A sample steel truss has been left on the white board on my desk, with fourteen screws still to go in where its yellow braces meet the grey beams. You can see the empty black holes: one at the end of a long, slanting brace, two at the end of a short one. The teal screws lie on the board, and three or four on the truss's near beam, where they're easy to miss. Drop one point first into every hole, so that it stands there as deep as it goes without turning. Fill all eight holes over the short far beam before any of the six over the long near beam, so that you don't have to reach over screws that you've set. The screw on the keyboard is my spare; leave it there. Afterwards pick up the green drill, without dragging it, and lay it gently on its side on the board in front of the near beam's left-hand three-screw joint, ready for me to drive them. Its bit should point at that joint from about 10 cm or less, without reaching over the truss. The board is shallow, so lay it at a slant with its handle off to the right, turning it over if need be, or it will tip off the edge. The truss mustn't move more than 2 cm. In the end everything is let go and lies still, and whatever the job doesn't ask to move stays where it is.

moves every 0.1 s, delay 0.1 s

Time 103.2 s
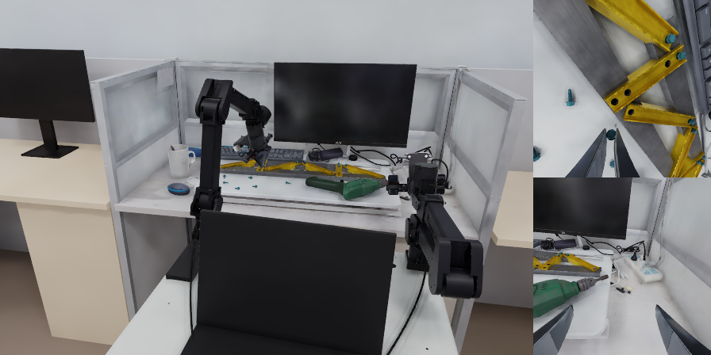C522 R616621531522512597597489480088 L496637600514592537560463571009

L500488522519510512492
L500488522518510512492
L501488522518510513492
L501488522517510514492
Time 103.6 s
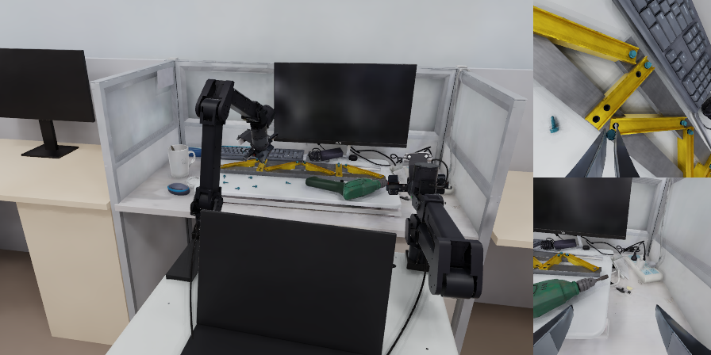C522 R616621531522512597597489480088 L497635606507585553574461554009

L500490520516510515492
L500492519516510515492
L500494518514511516492
L501494518513511516492
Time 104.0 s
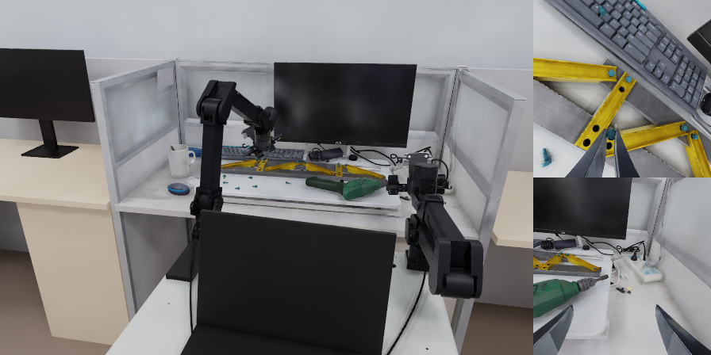C522 R616621531522512597597489480088 L497634612501576566587468536009

L500494517512512517492
L500495515511512518492
L500496514509512518492
L501496513507512518492
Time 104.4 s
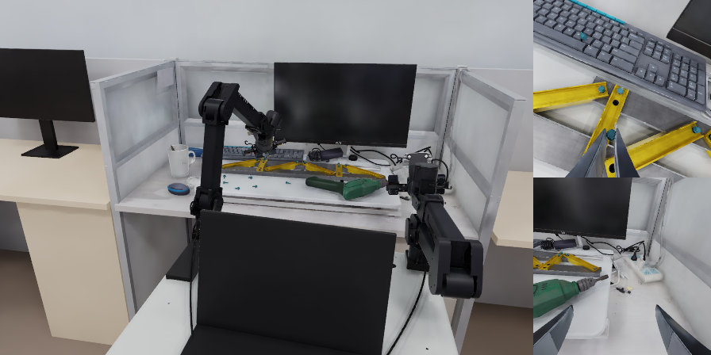C522 R616621531522512597597489480088 L497635617497568573597484519009

L500497512505511515492
L500498511504509513492
L500496508503505507492
L500497508503502503492
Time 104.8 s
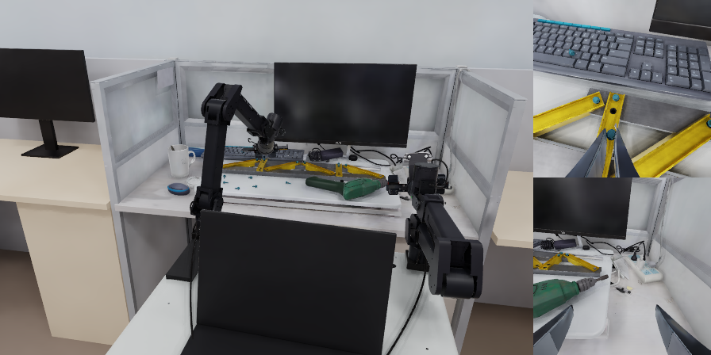C522 R616621531522512597597489480088 L498636619496566575600499506009

L500497509
L500498509
L500497509
L501495507503499499492
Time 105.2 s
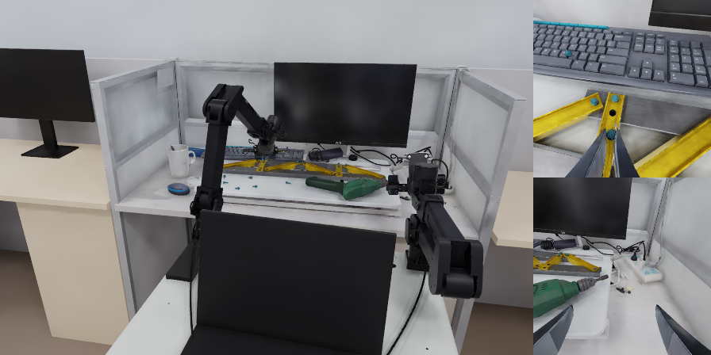C522 R616621531522512597597489480088 L498638620496566575600500505009

L501494506
L501493505
L500493505
L500492505
L500492505
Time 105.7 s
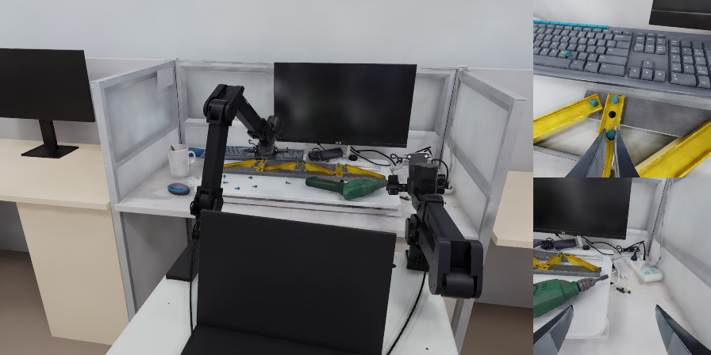C522 R616621531522512597597489480088 L498638621496565576600500505009

L500494504
L499496502
L499498501
hold
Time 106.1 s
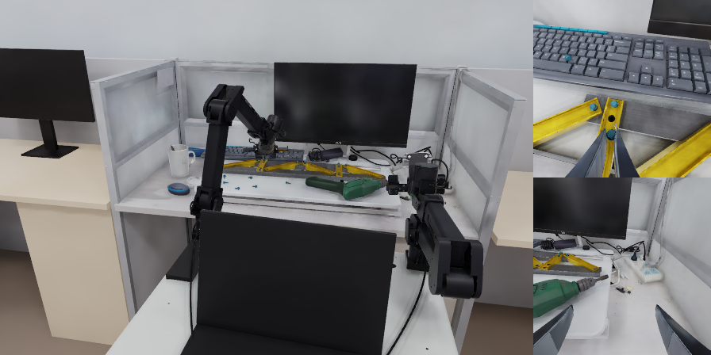C522 R616621531522512597597489480088 L498637622496564577600500506009

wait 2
L499499503
L498499506
L498501507
L498504507
L500504505
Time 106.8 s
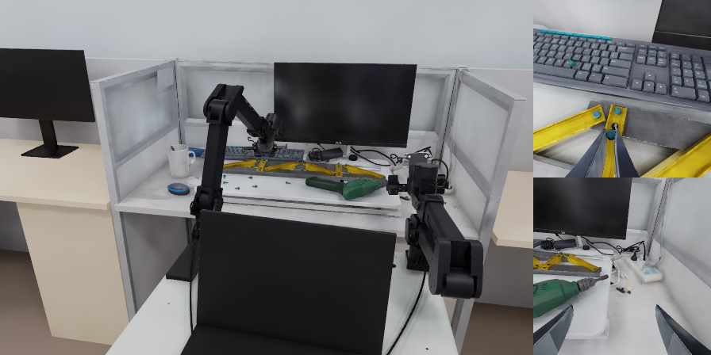C522 R616621531522512597597489480088 L497636625495563577600499507009

L501504505
L502505505
L502505504
L502506502
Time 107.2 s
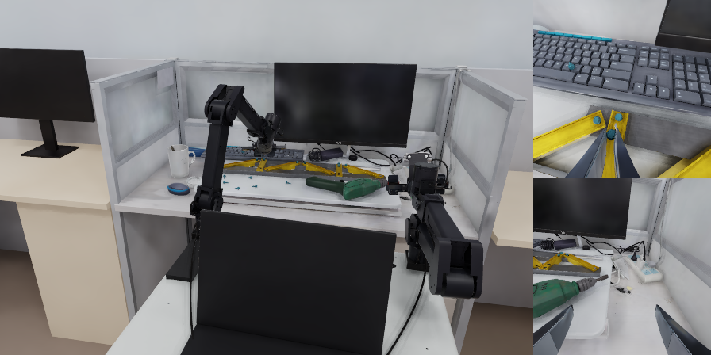C522 R616621531522512597597489480088 L496636627495563577600500507009

L502508501
L502510500
L502512499
L502511499
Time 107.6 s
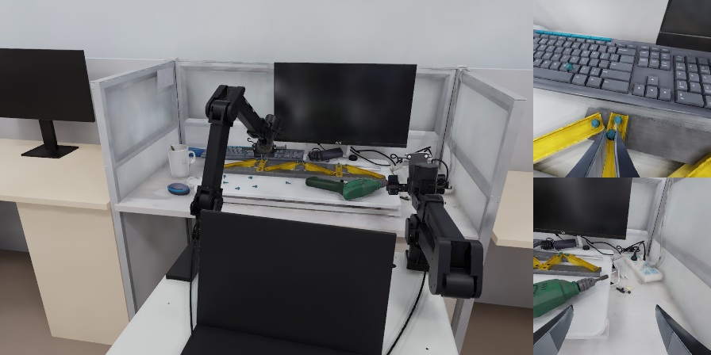C522 R616621531522512597597489480088 L496638627495563578600499507009

L502511499
L502510499
L501509498
L501507498
